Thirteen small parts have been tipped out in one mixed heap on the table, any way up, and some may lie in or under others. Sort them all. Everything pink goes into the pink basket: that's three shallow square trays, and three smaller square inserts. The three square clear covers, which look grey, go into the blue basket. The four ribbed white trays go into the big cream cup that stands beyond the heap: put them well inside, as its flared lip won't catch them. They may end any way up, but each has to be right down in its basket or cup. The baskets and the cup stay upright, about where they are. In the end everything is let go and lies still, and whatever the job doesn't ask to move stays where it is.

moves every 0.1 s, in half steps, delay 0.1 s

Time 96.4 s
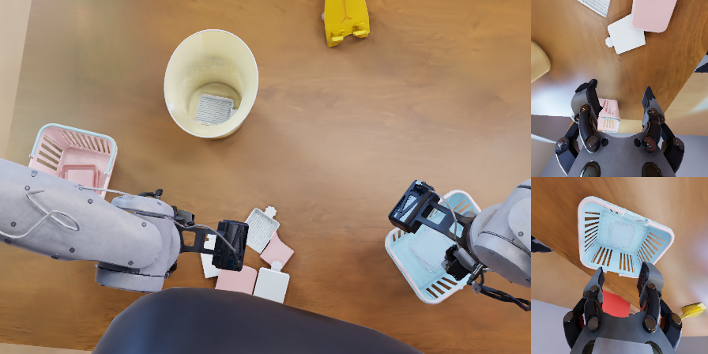C579 R574730267500600500561500579061e615634210 L467740269501600508484508402073e399640284

L557516465502506499500
L557516463502506499500
L535508480
L530508482502504499500
L532510483
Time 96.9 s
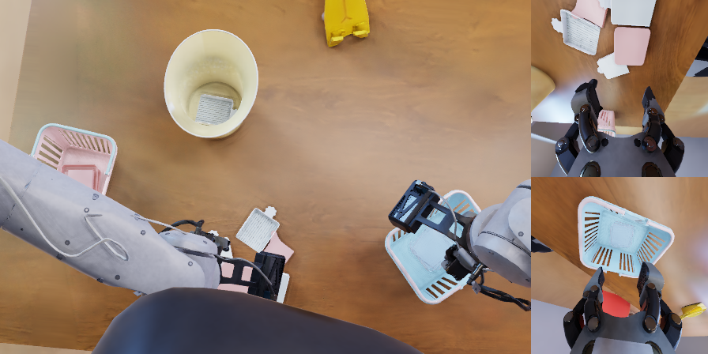C579 R574730267500600500561500579061e615634210 L479743261502599510479510403073e413648288

L536508477502504499500
L522504490
L518504491
L519506493e533494507
L518504491502502499500e536492510
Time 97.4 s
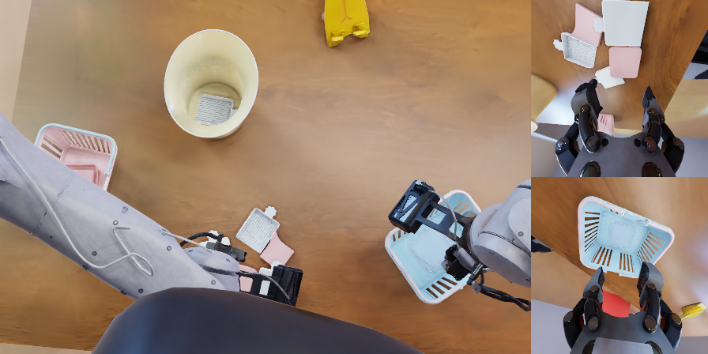C579 R574730267500600500561500579061e615634210 L485745256502599511477511403073e421652288

L514502497
L512502498
L512504498
L513504495502502499500
L512502493e526490505
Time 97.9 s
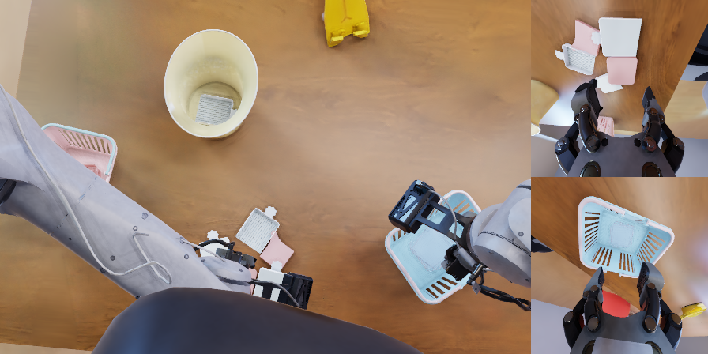C579 R574730267500600500561500579061e615634210 L488746255502599512476512404073e427652289

L506502498e520488507
L502500506
L500500506
hold
hold
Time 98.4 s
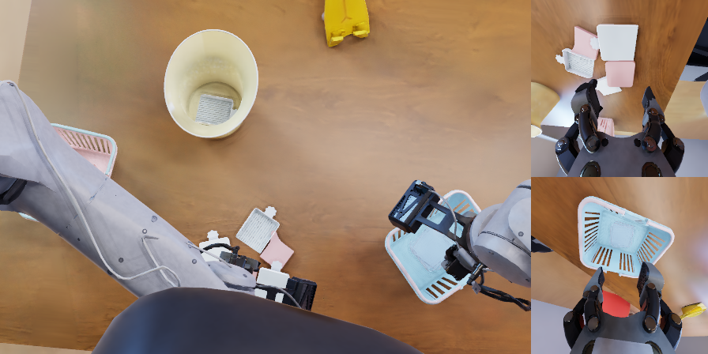C579 R574730267500600500561500579061e615634210 L489746254503599512475513404073e430651290

hold
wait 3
L501518502
L501536504
L499546503496500501500
L498548501
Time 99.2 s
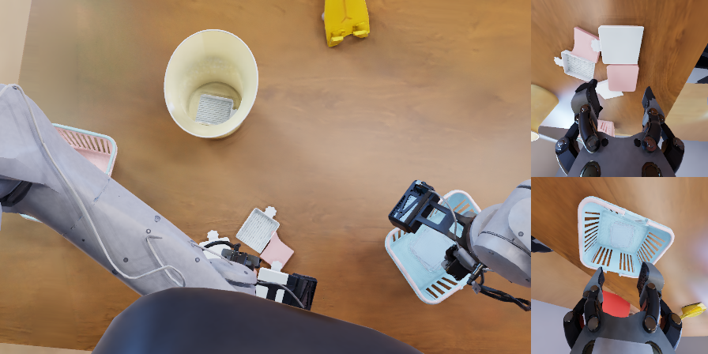C579 R574730267500600500561500579061e615634210 L490751255503599512476513404073e430652289

L498536501
L499526498
L501518497
L499514498
L499506496500502500466
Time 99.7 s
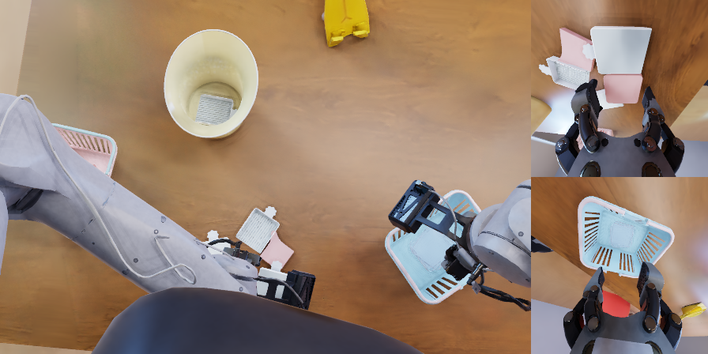C579 R574730267500600500561500579061e615634210 L490758256502599512476512404073e431656287

L499502498500502500466
L500500496498500501478
L500500496498500501478
L501498497500502500478
hold
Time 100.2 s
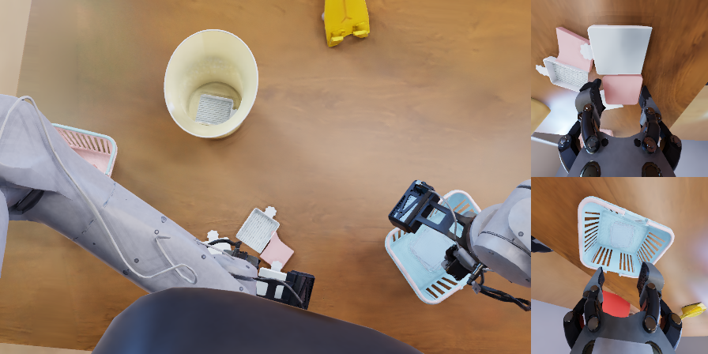C579 R574730267500600500561500579061e615634210 L489759256502599511476512404062e431656287

L501484497
L501470497
L503442501
L501424504
L506438504
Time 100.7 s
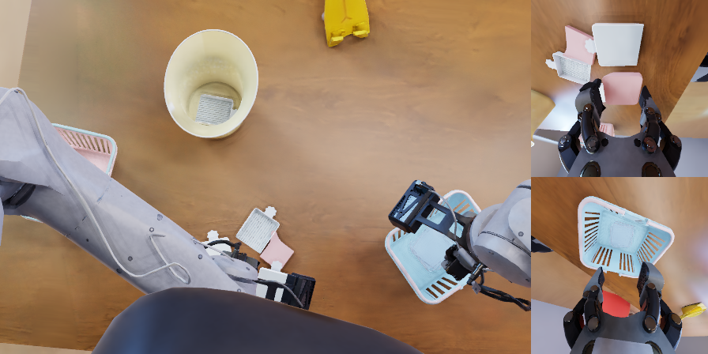C579 R574730267500600500561500579061e615634210 L489751255501599511475511404062e430653289

L504462505
L501484502
L501494502
hold
hold
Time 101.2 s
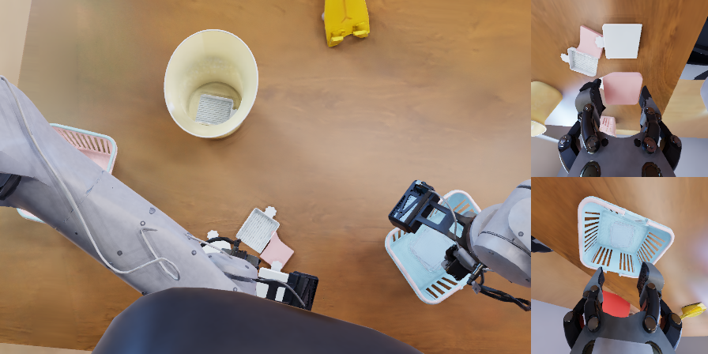C579 R574730267500600500561500579061e615634210 L489744255502599511475511404062e428648290

hold
L480490514
L459482528498500501490
L445480536
L443478537498498501490
L443478535
L443478537496500501490
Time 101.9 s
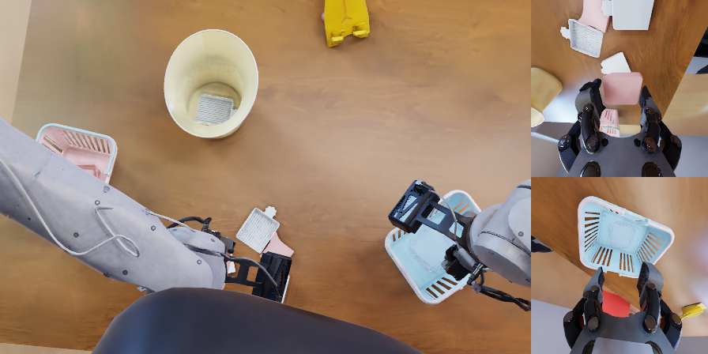C579 R574730267500600500561500579061e615634210 L479739262502600510475510404062e415641290

L443478535
L443478537
L443482535498500501490
L443484537
L442484539498498501490
